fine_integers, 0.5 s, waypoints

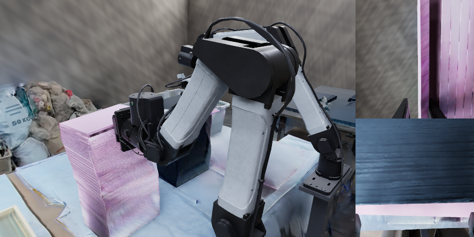R 457 -177 334, 17 -2 -99, -2 -100 2, 98. L 416 201 393, 97 -23 -6, -7 -5 -100, 17. Camera -188 589 655, 66 -67 -34, -71 -70 0
45662,-17723,33422,31130,-228,2619,9815,41576,20065,39334,-11871,14017,-13887,1715

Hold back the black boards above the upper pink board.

45659,-17723,33421,31130,-226,2615,9820,41433,20015,39788,-13616,15532,-13019,1624
